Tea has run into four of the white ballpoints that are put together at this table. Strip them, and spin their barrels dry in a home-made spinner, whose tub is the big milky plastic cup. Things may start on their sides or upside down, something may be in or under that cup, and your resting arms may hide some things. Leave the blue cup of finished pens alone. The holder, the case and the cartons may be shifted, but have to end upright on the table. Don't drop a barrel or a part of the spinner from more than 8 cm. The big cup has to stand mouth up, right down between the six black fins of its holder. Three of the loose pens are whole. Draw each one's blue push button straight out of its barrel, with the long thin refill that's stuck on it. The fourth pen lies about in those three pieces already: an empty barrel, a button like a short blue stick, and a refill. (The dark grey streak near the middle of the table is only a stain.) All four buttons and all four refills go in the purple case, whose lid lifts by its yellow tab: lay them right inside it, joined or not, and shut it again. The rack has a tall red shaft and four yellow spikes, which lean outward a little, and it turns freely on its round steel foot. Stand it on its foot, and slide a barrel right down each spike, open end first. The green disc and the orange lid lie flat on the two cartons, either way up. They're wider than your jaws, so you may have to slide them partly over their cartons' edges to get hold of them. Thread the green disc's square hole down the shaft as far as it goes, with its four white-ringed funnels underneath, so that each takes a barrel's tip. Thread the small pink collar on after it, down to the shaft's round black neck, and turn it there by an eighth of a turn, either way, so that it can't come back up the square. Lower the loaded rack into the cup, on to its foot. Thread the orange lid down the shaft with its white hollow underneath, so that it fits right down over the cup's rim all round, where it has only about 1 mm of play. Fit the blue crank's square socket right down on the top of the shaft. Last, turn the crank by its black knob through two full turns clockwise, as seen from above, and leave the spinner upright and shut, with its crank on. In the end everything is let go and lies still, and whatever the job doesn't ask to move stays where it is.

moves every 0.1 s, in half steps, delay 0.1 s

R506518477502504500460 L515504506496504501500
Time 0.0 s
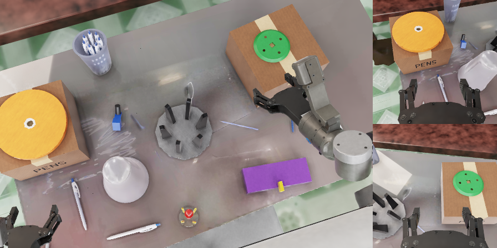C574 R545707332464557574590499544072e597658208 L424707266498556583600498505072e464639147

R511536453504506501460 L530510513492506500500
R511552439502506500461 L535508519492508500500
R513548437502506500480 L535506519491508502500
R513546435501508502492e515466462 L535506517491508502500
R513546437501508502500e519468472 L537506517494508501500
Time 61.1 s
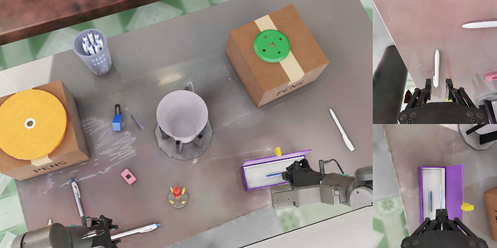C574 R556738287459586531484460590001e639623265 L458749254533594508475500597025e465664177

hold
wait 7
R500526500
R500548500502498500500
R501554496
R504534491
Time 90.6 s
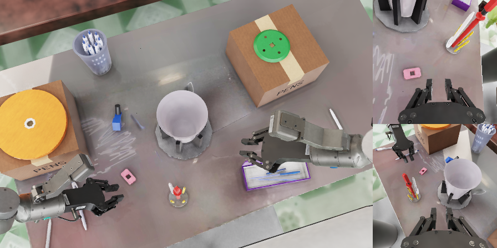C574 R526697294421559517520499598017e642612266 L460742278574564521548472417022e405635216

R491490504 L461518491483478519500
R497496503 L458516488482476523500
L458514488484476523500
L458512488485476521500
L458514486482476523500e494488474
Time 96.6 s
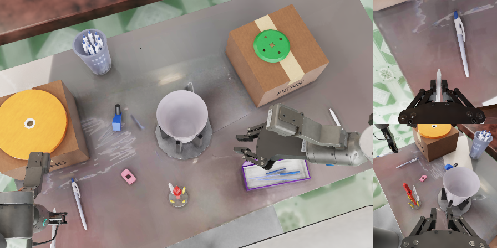C574 R524695295420557517521500598017e642612266 L422747263496600503600504505009e402630203

L532474528516492485491
L538472530516492483491
L548464540522490476491
L555456546527490474491
L553454544526490475491
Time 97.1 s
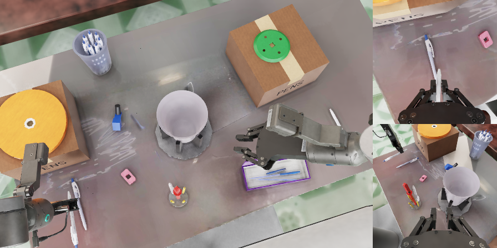C574 R524695295420557517521500598017e642612266 L433739272513597522598484512009e400626199

L554454542524490475491e502492476
L554454542525490473491e503496478
L554454540527488474491
L553454537526490475491
L553452537525490473491
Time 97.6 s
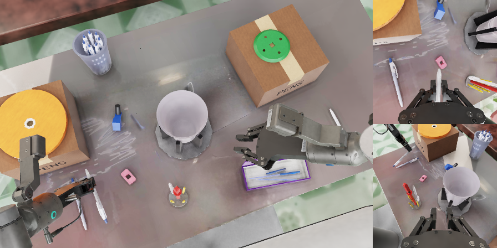C574 R524695295420557517521500598017e642612266 L447727284531583546590459514009e400623194

L551450537525490473491
L551450535526490475491
L552452533526490475491
L555452530525490473491
L553452529525490473491
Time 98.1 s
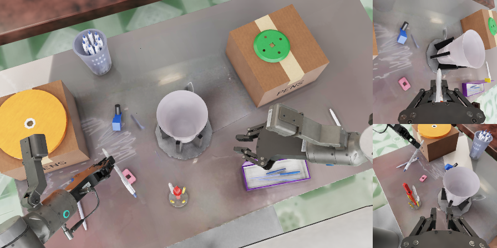C574 R524695295420557517521500598017e642612266 L460714294542561567577437509009e401625192

L553454527527490474491
L556456526527488474491e526546488
L555462521526488475491e532554485
L555462517526488475491
L556464513526488475491
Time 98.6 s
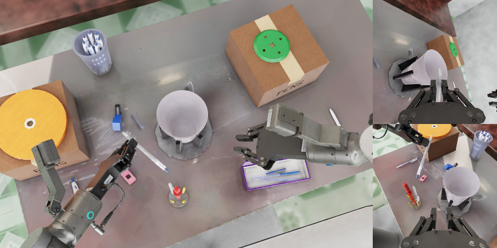C574 R524695295420557517521500598017e642612266 L473702300546532583560420497009e407635190

L559464510526488475491
L562466507526488475491
L563464505526488475491
L563464503526488475491
L563462503526488475491
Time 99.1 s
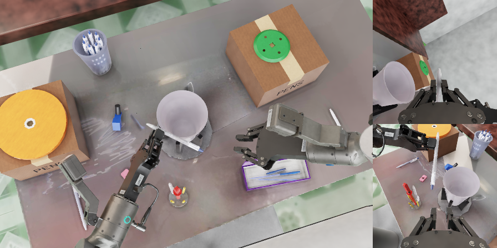C574 R524695295420557517521500598017e642612266 L488691303540500592544412481009e418649189

L540480503516494485491
L514498501503498495491e524516493
Le508504492
hold
hold
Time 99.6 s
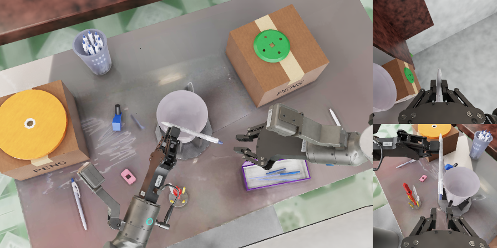C574 R524695295420557517521500598017e641613266 L494687303536488593537411474009e426656188

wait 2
R487510503
R476518505
R475518509
R482516508
R486514505
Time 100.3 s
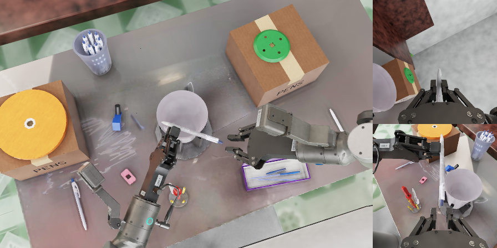C574 R520697296420557517521500598017e640618267 L494687304536488593537411474009e427656188

R489512504
R489512504
R489512504
R491512504
R493510502
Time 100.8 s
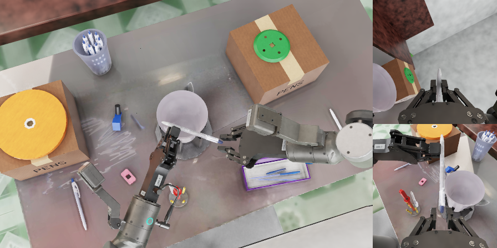C574 R516699297420557517521500598017e638623268 L494687304536488593537411474009e427656188

R498506501
hold
hold
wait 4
R500500500500500500482
R500500500500500500482
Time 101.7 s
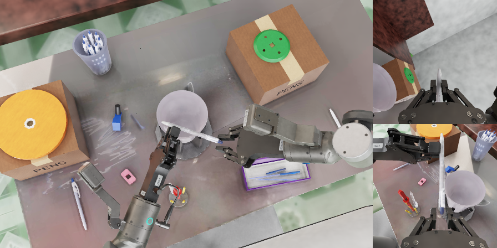C574 R515700297420557517521500598013e637624268 L494687304536488593537411474009e427656188

R500500500500500500491
hold
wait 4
R502500499 L498498501
R507502498 L494496501
R517508496 L481492504
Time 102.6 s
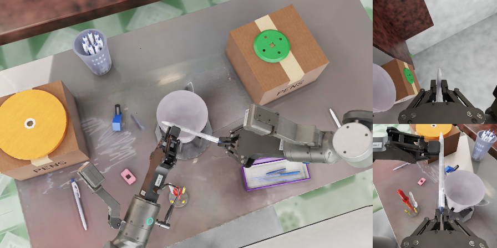C574 R515700297420557517521500598004e637624268 L494687304535488593537411474009e427656188

R530516493 L470488507
R548528489 L452480511
R559532487 L441474513
R565536485 L435470513
R567538485 L439466514
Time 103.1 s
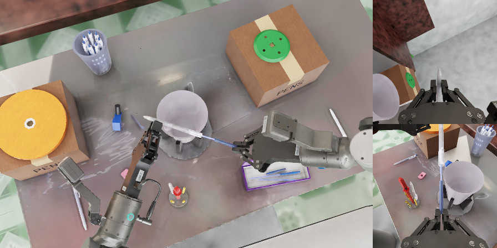C574 R524704295419556518521500598004e640619266 L484683306535489593537410475009e421651188

R567546487503496486496 L458488494507504512491
R566552489508490477496 L475508474515508524491
R547538495506492483496 L486520474511506521491
R548538495506492483496 L488524472509508521491
R557544493509488480496 L492524465513510524491
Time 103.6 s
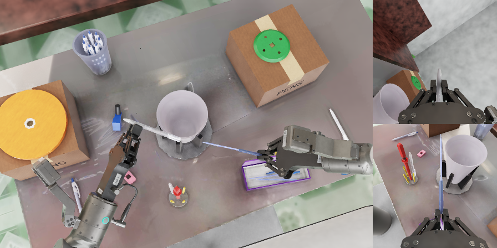C574 R538713293425564516515493599004e642614265 L477682302541486590546418466009e416646187

R549538493507492481496 L490522473509506521491e498494489
R549538493507492481496 L492522471509508521491e501494488
R555542493509488480496 L491522467513510524491
R550538496506492483496 L488522472510506519491
R550536496506492483496 L490522471510508519491
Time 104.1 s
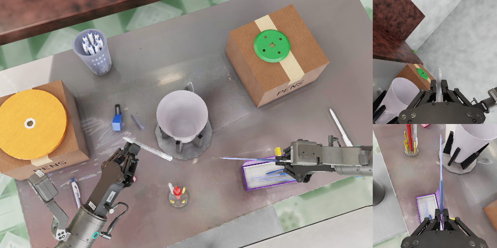C574 R550723292434574515503483599004e642612265 L475687295551486585558433454009e415644185

R559542494507488479496 L494524464513512524491
R551536494507492481496 L492522471507508520491
R551536494507492481496 L492522471509508521491
R559540494507488479496 L492524463513512524491
R550536496506492483496 L492524471510508519491
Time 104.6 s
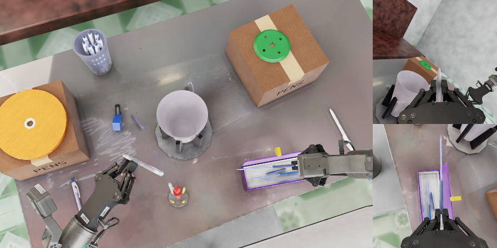C574 R562731291445582514491477597004e642611265 L474693287560488579564449443009e414642185

R549536501506492483496 L494524472510508519491
R556542505509488480496 L499526463513512524491
R548534507508492483496 L497522470510510519491
R522516503502498492496 L499526469511512521491
R506506499 L504532458516516527491
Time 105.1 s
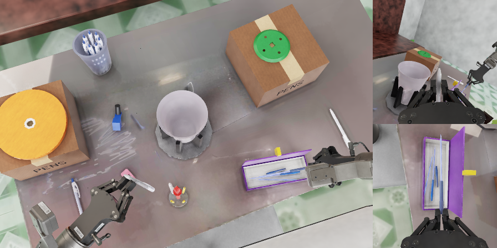C574 R573739291456588516480473594004e642613264 L473699279569492572566468433009e413642185

R504502499 L513542454518516529491
R504502501 L525546455518516527491e521520491
R504502501 L534548459517518525491e529528490
R504502501 L531544466515514522491
R504502501 L519528480511508513491
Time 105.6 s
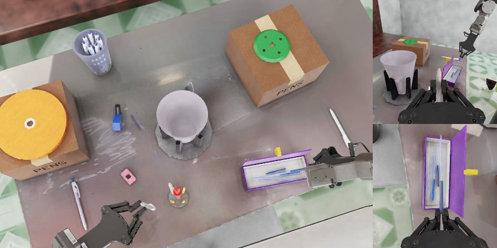C574 R573739291456588516480473594004e642613264 L479710267581500559559495419009e416645184

R504502501 L522514503505504505491
L524508518
L525502524e525522498
L523502518e524520495
L517500514
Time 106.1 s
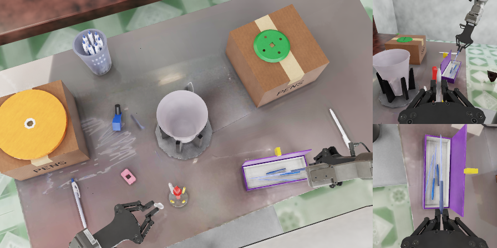C574 R573740291456589516480473594004e642613264 L485713269583502556556500417009e420649184

L512502511
L510500511
L510502509
L510502509
L510502509502502500491
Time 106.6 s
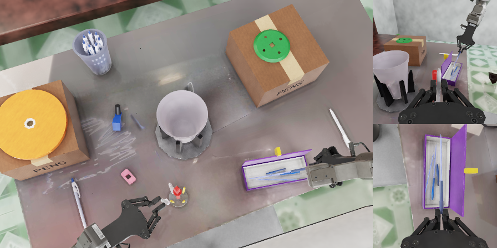C574 R573740291457589516480473594004e642613264 L488714271582501557557500418009e423652185

L508502508e515510495
L505500503e514508493
hold
hold
hold
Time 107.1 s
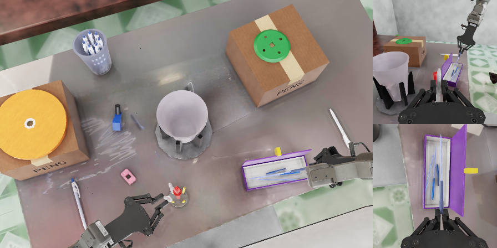C574 R573740291457589516480473594004e642613264 L489714272583501556556501417009e425653185

hold
R498526500504500501496 L502506500
R498548500 L502512500
R499554494502500500496 L500512500
R500530498 L500508500
R498522500 L500508502
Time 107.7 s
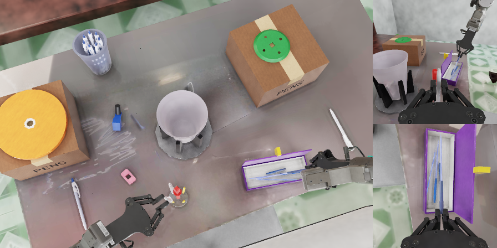C574 R573747292456588518480471594004e640619264 L490716272583501556556501417009e426654185

R497524503 L501508502
R495526503 L501508502e515508495
R497520503 L500506500e515508495
R497514505 L498506501
R497512505 L498506500
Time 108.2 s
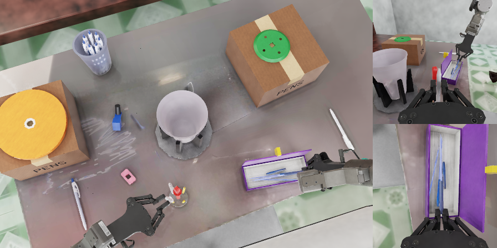C574 R572753292456588518480471594004e638625264 L490718272583501556556501417009e428656185

R497512503 L500504500
R497512503 L500504502
R497510503
R497508503 L500502502
R498504501
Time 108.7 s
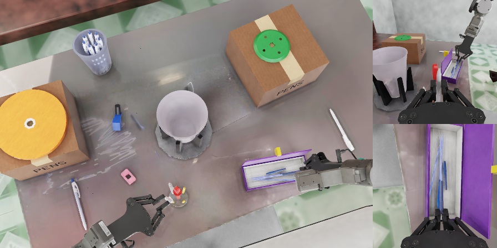C574 R572756292456588518480471594004e637627264 L490719272583501556556501417009e429657186

Le510504494
Le508504494
hold
hold
hold
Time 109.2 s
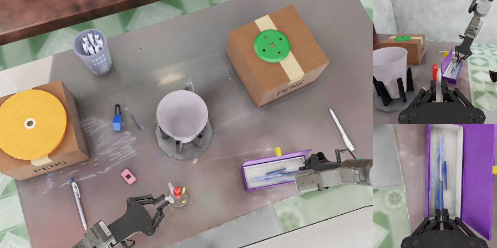C574 R572756292456588518480471594004e637628264 L490719272583501556556501417009e430657185

R500500500502500500514 L500530502
R500500500502500500508 L501554502
R500500498500500500506 L503544505
R503484495 L503530505
R506468493 L501524504e525516514
R506466493 L501522502e525516514
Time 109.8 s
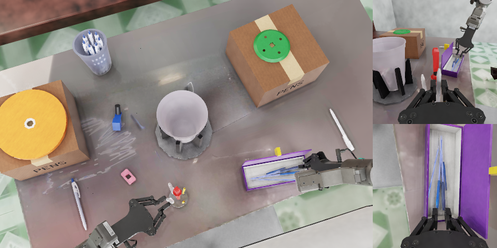C574 R572754292456588519480470593012e638626264 L490728272583501556556501417009e435662191

R503472495 L499518506
R502476499 L499514506
R504480499 L499510506
R502484500 L500508502
R502488499 L501508502
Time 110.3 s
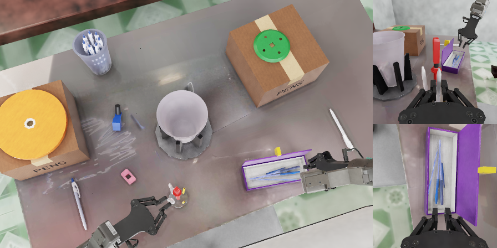C574 R573748291456588518480471593012e640620264 L490732273583501556556501417009e439664194

R502488500 L501508502
R504486501 L501506502
R502486500 L501506502
R502492500
hold
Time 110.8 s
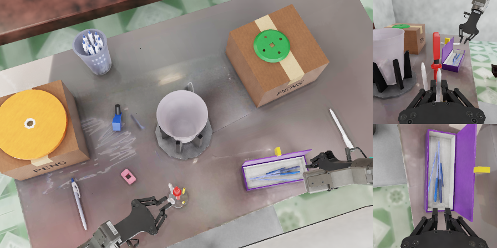C574 R573746291456588518480471593012e641618264 L490734273583501556556501417009e440665196

hold
hold
R517502498494512499511 L500500500500500500517
R530504493487524495511 L500500500500500500517
R531506499487524495508 L477486484500500500514
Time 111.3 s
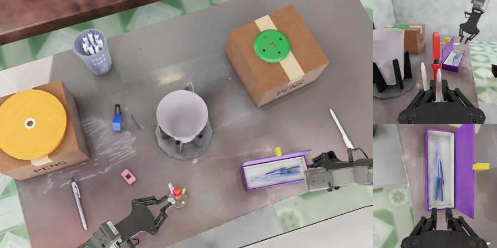C574 R575746290458589518485474595018e641617264 L490734273583501556556501417016e440665196

R521504505488518497500 L456472471
R520506509491518496500 L442470459
R525508516489522493500 L462470479500512508500
R523508524489526495500 L480472497501524515500
R519506533489528495500 L490468518504530517500
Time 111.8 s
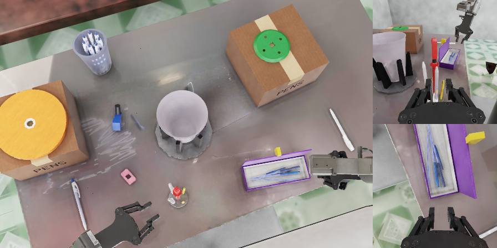C574 R582747291465592515504485599023e641616264 L482728267586504551551502414024e432660191

R516506535487528495500 L495472521504532517500
R513504538487528495500 L501472523504534519500
R515506541489528495500 L503474523506534520500e452474544
R515504541489528495500 L503472523505532522500e452470548
R515504541487528495500 L504476519503532523500
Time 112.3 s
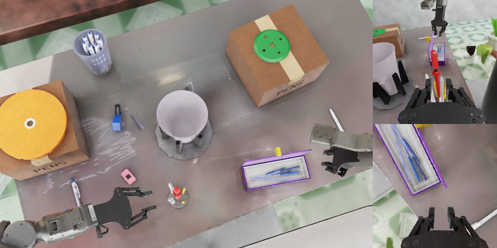C574 R586749299473596512529496596023e640619265 L482721272595518526524511404024e422655198

R515504543489528495500 L506472518503532521500
R515504543489530495500 L506472518505532522500
R515502539487530495500 L506472518505532524500e467468552
R513500540488528497500 L506470516505532524500e466464558
R513500542488528497500 L505472514505532524500
